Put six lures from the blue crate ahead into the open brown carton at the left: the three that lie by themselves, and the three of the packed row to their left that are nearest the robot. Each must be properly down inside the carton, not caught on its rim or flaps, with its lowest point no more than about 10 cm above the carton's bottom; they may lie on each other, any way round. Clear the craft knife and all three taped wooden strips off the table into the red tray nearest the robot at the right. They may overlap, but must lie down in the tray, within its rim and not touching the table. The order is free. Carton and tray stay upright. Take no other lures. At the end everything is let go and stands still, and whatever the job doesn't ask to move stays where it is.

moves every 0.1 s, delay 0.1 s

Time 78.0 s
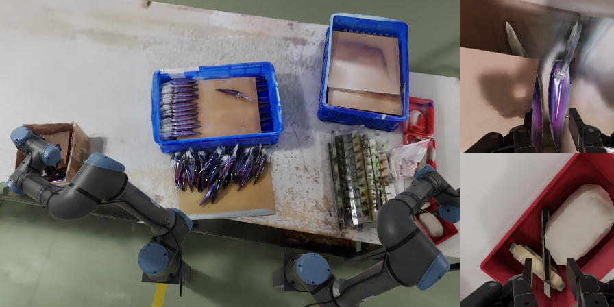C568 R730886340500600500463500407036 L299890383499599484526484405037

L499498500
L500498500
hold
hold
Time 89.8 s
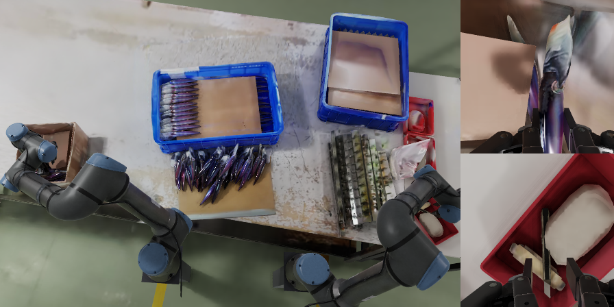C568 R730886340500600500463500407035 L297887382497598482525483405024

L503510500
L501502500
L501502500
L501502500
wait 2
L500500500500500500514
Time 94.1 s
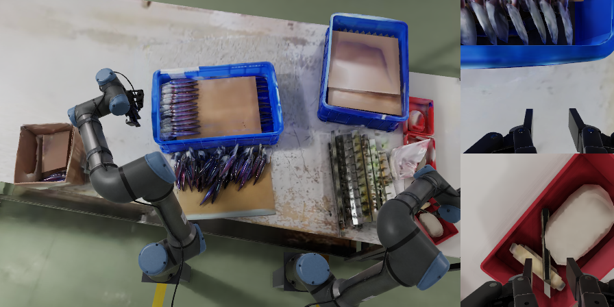C568 R730886340500600500463500407035 L399867438520597487508485402037

L617510499496504493500
L594506490496503495500
L579505487496502496500
L580505486496502495500
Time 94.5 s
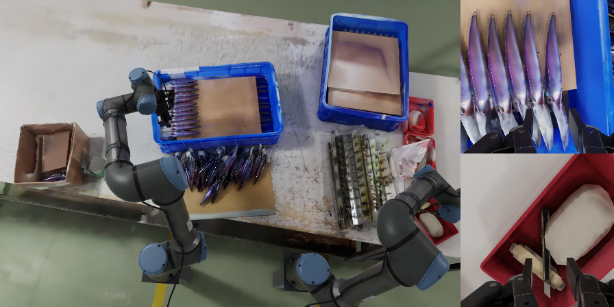C568 R730886340500600500463500407035 L439870438528594481502479402037

L534502493498501498500
L508500497
L501499500
hold
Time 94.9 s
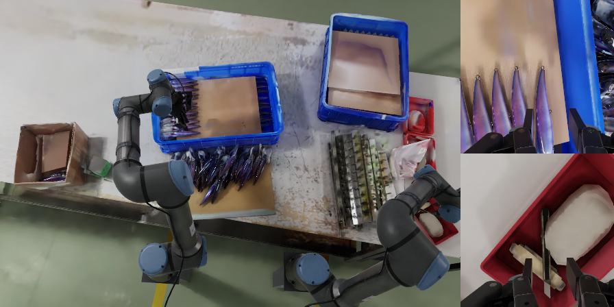C568 R730886340500600500463500407035 L453870435530593478500477403037

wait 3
L502506499500500500494
L504511498500499500494
L506516498500499500495
L507516498
L507516498
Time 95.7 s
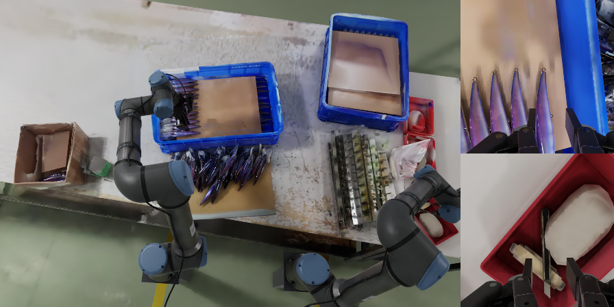C568 R730886340500600500463500407035 L455874435530593478501477403031

L507516497
L507516498
L507516498
L506515497
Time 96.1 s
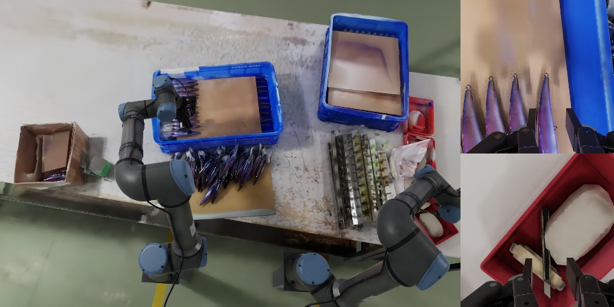C568 R730886340500600500463500407035 L457879434530593478501477403031

L505514496
L505514496
L505514496
L499509495
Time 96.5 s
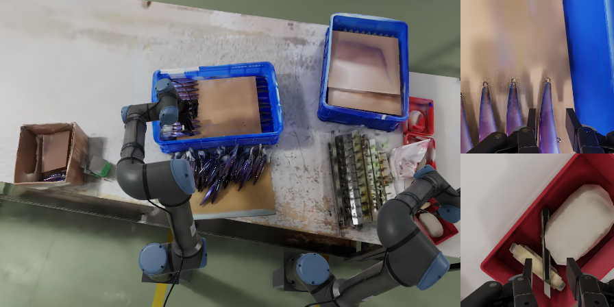C568 R730886340500600500463500407035 L459884433530593478501477403031

L492504495
L486501496500501499500
L485500497500503500500
L485500498500504500500
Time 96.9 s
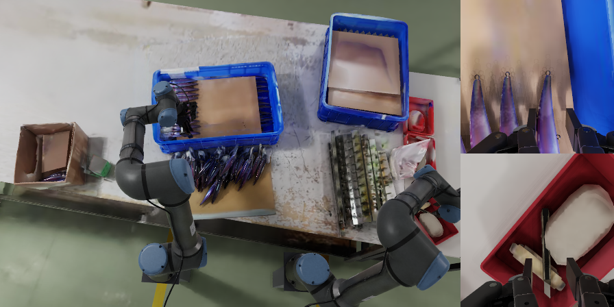C568 R730886340500600500463500407035 L456886432530593478500477403031

L485499498500505500500
L489499499500503500500
L493500500
L498500500500500500469
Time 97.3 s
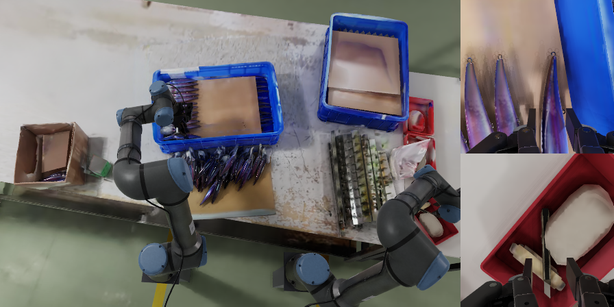C568 R730886340500600500463500407035 L452886431529593476495477403031

L500500500500500500469
L500501500500500500471
L500501500500500500477
L500501500500500500477
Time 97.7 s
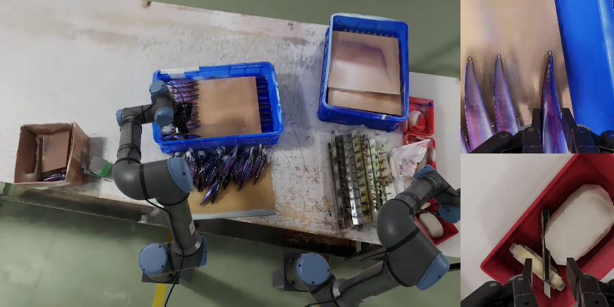C568 R730886340500600500463500407035 L452886431529593476495477403024

L500501500500500500477
L500497500
L500492500
L500487500501500502490
L501484501502500504490
L501483501503500506490
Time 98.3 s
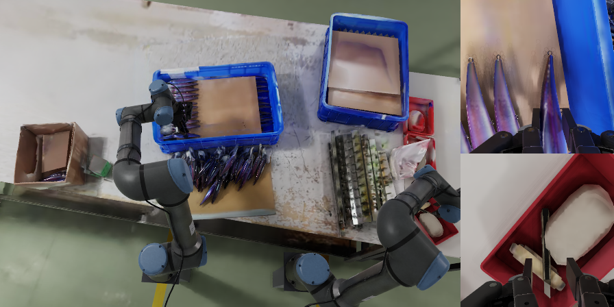C568 R730886340500600500463500407035 L452883431528593477496477403024

L501483501503499506490
L501483501503499506490
L502484500503499506490
L502484500503500506490
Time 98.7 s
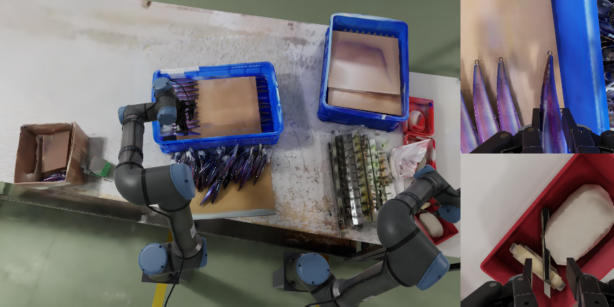C568 R730886340500600500463500407035 L452878431521596480498480402024

L501483501504500506490
L501483501503500506490
L501483501503499506490
L502483501503499506490
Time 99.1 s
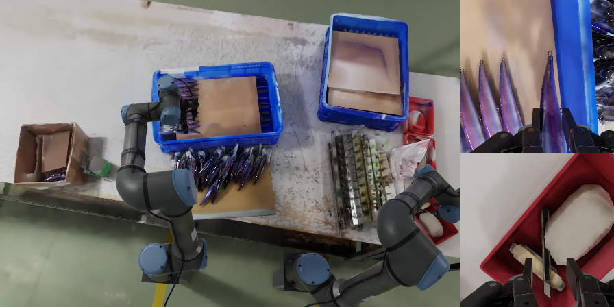C568 R730886340500600500463500407035 L453872431512598484500483401024

L502483501503499506490
L501488501502500504490
L500494501
L500498500
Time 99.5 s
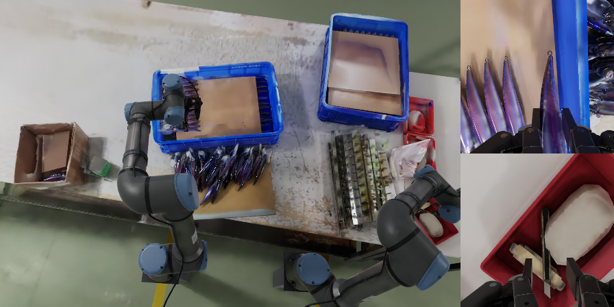C568 R730886340500600500463500407035 L453868431507599486502486401024

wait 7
L492499502
L470497507501499501490
L436495512501497502490
L401493514501495503490
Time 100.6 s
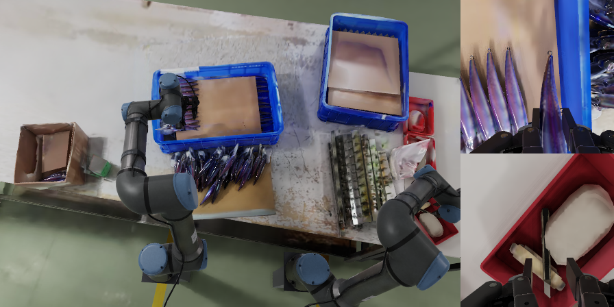C568 R730886340500600500463500407035 L447866433507599487502487401024

L373491510501494503490
L351490499500494504490
L400494495500496503490
L392493484499496503490
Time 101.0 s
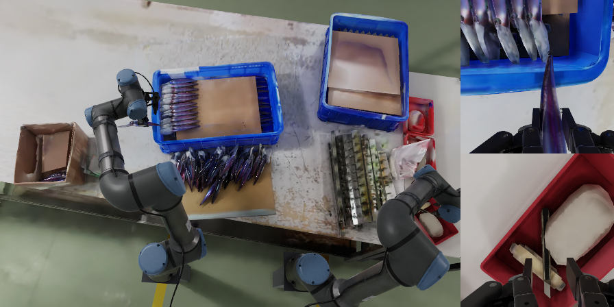C568 R730886340500600500463500407035 L396862434503599488510488401024

L374492469499495503490
L388492472499495503490
L394493461498495503490
L387491446497495503490
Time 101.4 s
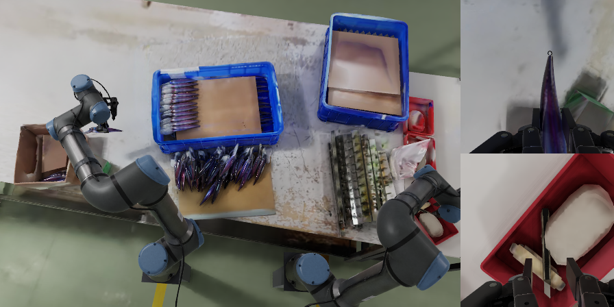C568 R730886340500600500463500407035 L363859425500599487515488402024

L400492451498495502490
L414493446498496502490
L416492440497495502490
L398490420496494502490
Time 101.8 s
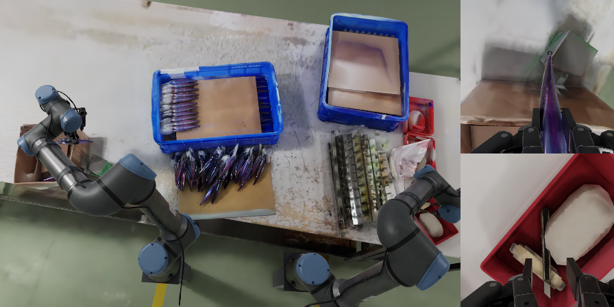C568 R730886340500600500463500407035 L328856406498599485521486403024

L428493436497496501490
L457497457
L481499481
L495501495
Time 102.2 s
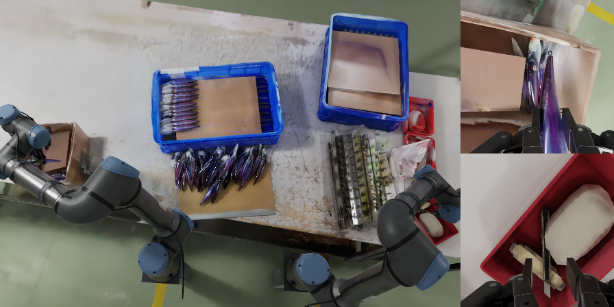C568 R730886340500600500463500407035 L304853384497598481526483405024

hold
hold
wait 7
L499510500
L499534500
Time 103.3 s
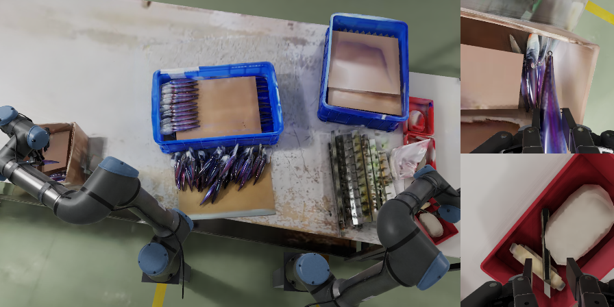C568 R730886340500600500463500407035 L303854384497598481526483405024

L502564499
L506581496
L510577494
L509555494
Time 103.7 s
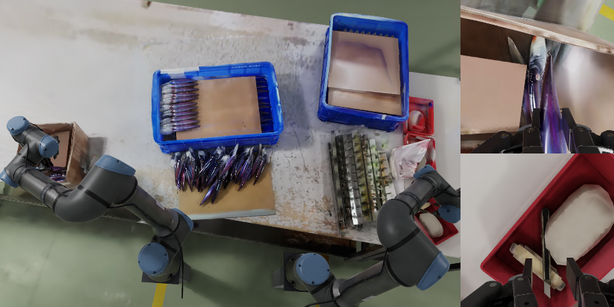C568 R730886340500600500463500407035 L305879383497598481526483405024

L505526497
L501506499
hold
hold
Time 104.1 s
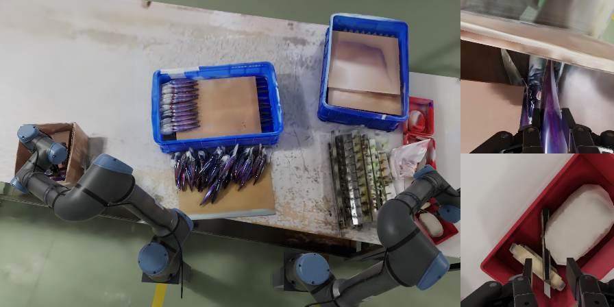C568 R730886340500600500463500407035 L306886382497598481526483405024

hold
L500498500500499500514
L499498500500499500513
L499493501500499500513
L498488501
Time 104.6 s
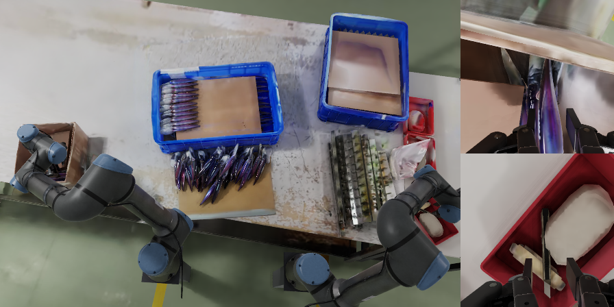C568 R730886340500600500463500407035 L306885382497598481527483405034

L499490501
L500494500
hold
hold
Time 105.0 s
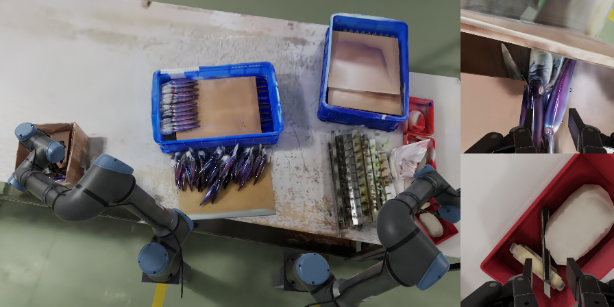C568 R730886340500600500463500407035 L306883382497598481527483405037

hold
hold
L497482502
L492443505
L489405507
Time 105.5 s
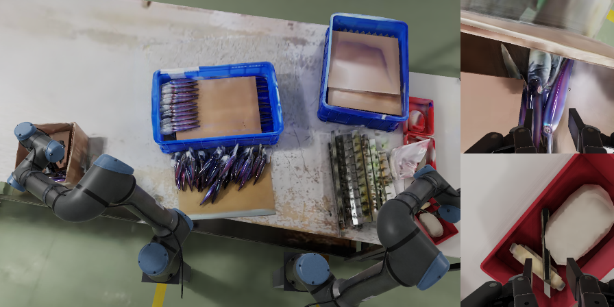C568 R730886340500600500463500407035 L305879382498598481527482405037

L494409504
L498450501
L500487500
hold
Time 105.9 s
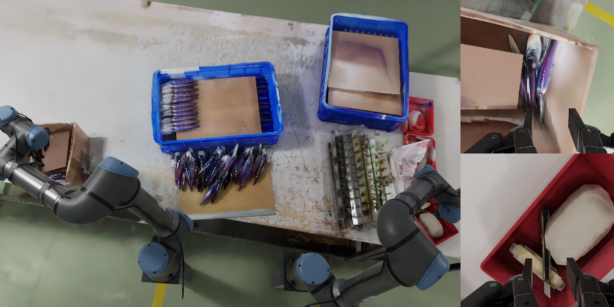C568 R730886340500600500463500407035 L303853384497598481527483405037

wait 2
L507502509501501500500
L529507533503501500500
L563514564507502499500
L601519590510502497500
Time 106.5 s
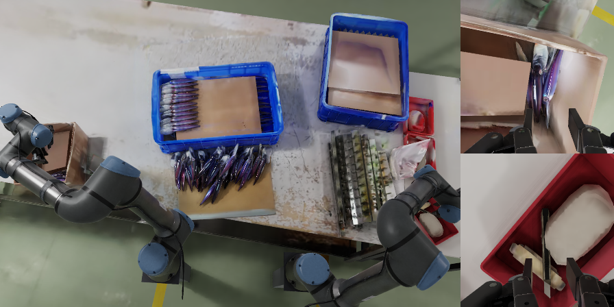C568 R730886340500600500463500407035 L309855391497599484526485405037

L634523601512503495500
L596515567508502496500
L613515561508503494500
L642516560509503492500
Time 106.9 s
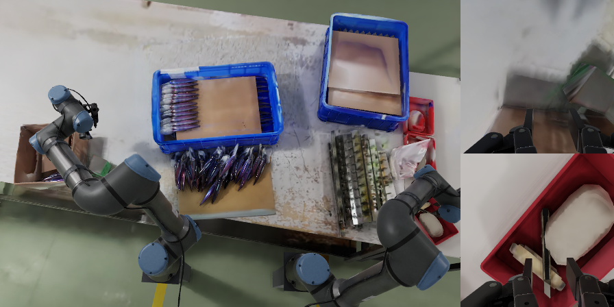C568 R730886340500600500463500407035 L349862422502600496523496403037

L628515551507503493500
L629513534506503491500
L643513523505504489500
L627511518504503491500
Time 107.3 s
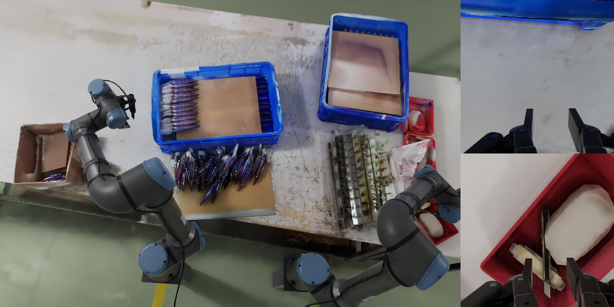C568 R730886340500600500463500407035 L404868441515599506518503402037

L613508504503503492500
L609507495502503491500
L627508489501504489500
L577503489500502493500
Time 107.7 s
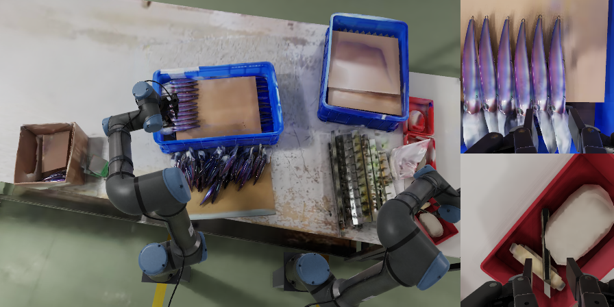C568 R730886340500600500463500407035 L441871442525597508515504401037

L534501493
L509499498
hold
hold
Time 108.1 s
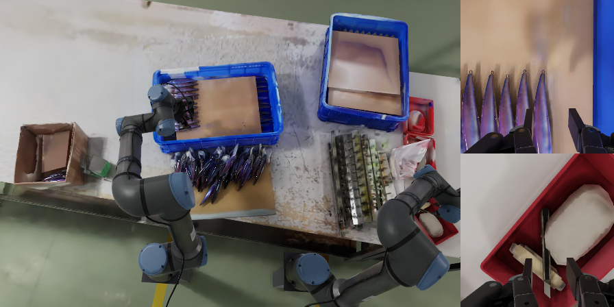C568 R730886340500600500463500407035 L455872440529595507514503401037

hold
L504503500
L507507501
L510510501
L510512501
L510512500
L510512500
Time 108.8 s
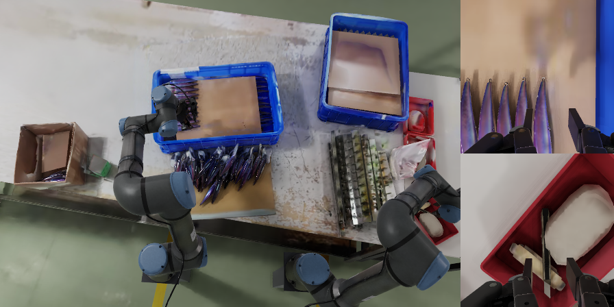C568 R730886340500600500463500407035 L458875440529595508514504401037

L510511500
L510512501
L510512501
L510512501
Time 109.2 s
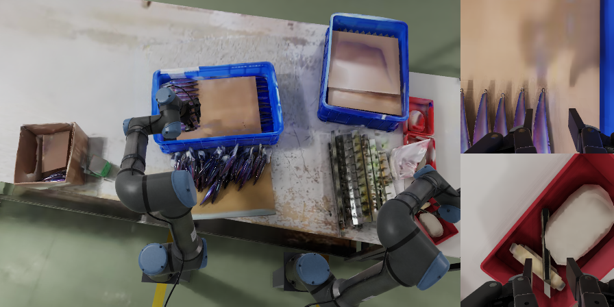C568 R730886340500600500463500407035 L462878441529595508514504401037

L510511500
L509512500
L507513500
L505514500
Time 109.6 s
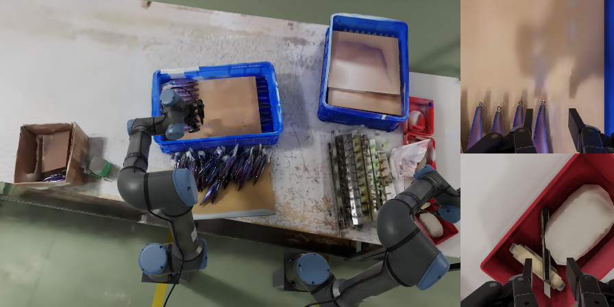C568 R730886340500600500463500407035 L465882441529595508514504401037

L504515499
L504515499
L499510498
L494505497
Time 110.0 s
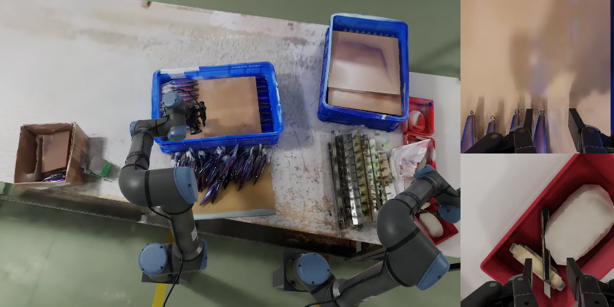C568 R730886340500600500463500407035 L467887441529595508514504401037

L490502495
L490501495
L489500496500502500500
L487500498500504500500
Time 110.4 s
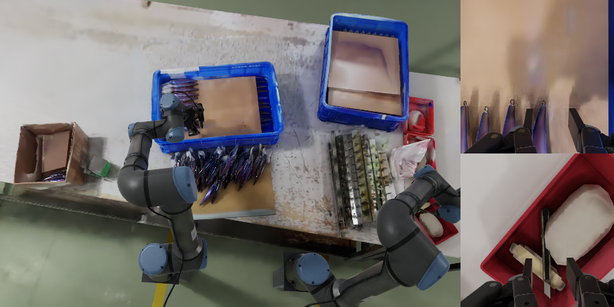C568 R730886340500600500463500407035 L464887440529595507514503401037

L486500498500506500500
L486499498500506500500
L486499498500506500500
L486499498500506500500
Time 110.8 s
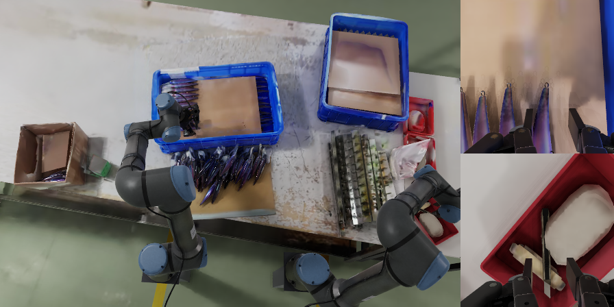C568 R730886340500600500463500407035 L459887438529595505507503400037

L488500499500504501500
L493500500
L498499501500500500464
L499499501500500500464
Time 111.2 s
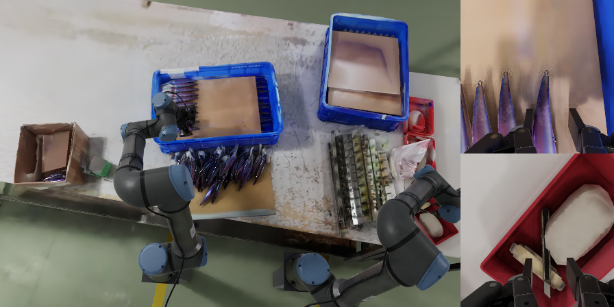C568 R730886340500600500463500407035 L456887438529596504503503400036

L501500500500500500466
L500500500500500500481
L500500500500500500481
L500500500500500500481
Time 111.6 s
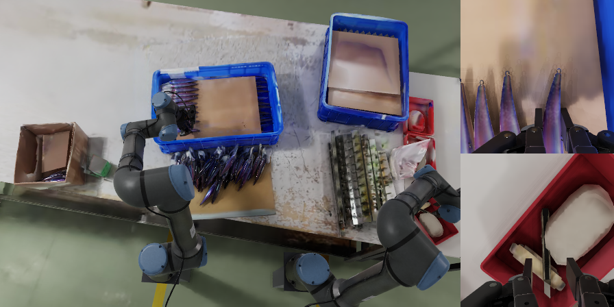C568 R730886340500600500463500407035 L456887438529596504503503400019

L500496500
L500492500
L500487500500500502490
L501485500500500504490
L501484500500500506490
L501484500500500506490
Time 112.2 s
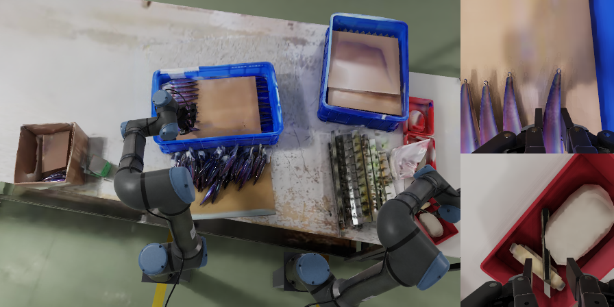C568 R730886340500600500463500407035 L456883438526596504503503400019

L501484501500500506490
L502484501500500506490
L502484501501500506490
L501484500501500506490
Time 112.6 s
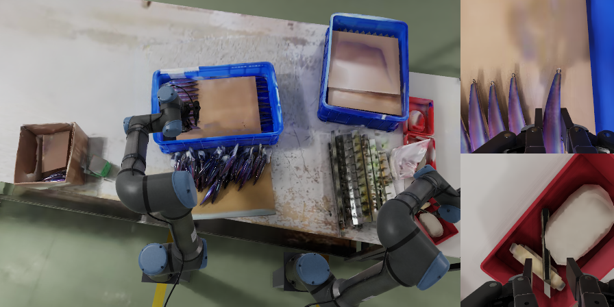C568 R730886340500600500463500407035 L456878438519598503503503400019

L501484500500500506490
L501484500500500506490
L502484500500500506490
L501484500500500506490
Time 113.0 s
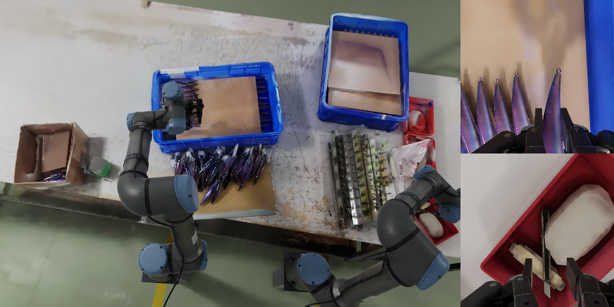C568 R730886340500600500463500407035 L457872438511599503502503400019

L501490500500500504490
L500495500
hold
hold
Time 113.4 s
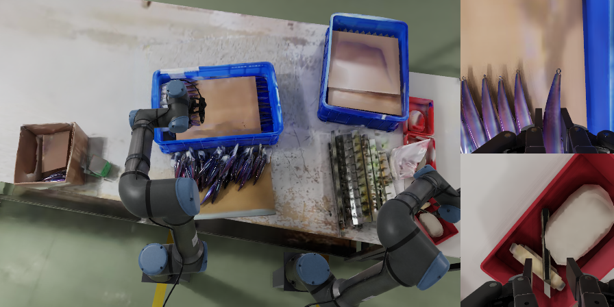C568 R730886340500600500463500407035 L457869438507600504502503400019

hold
L492499502
L468497506500499501490
L433494510499497503490
L397492511498495504490
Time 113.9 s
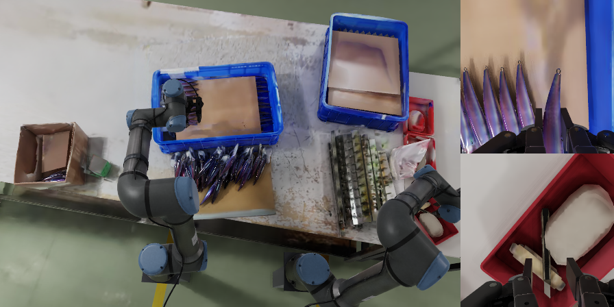C568 R730886340500600500463500407035 L450868439506600504503503400019

L369490505497494505490
L347488493496493505490
L397492491497495503490
L391491480497495502490
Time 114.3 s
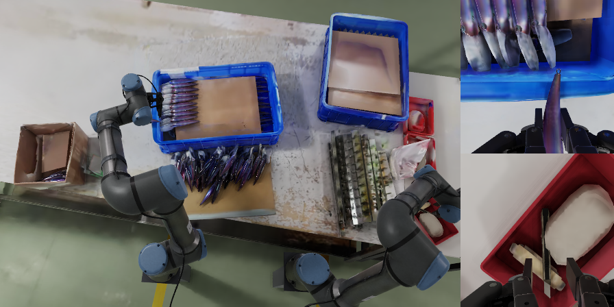C568 R730886340500600500463500407035 L398863438500600500511500401019

L374489464496494502490
L387490467496494503490
L395490456496494502490
L389489441495494501490
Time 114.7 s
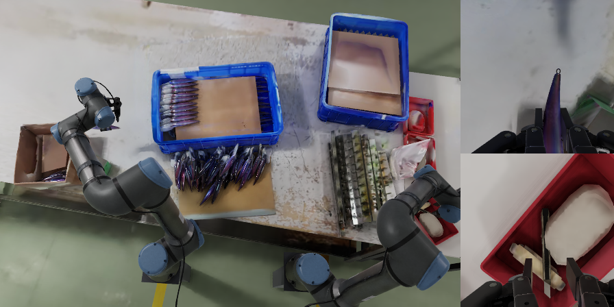C568 R730886340500600500463500407035 L365860428498600496517496402019

L401490446496495501490
L417491443495496500490
L420491435495496500490
L403487416495494499490
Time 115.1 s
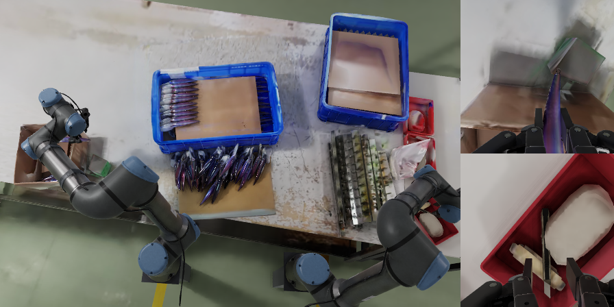C568 R730886340500600500463500407035 L331856407497599490523491403019

L431492433496496499490
L459495457498497499490
L482498481
L496500495
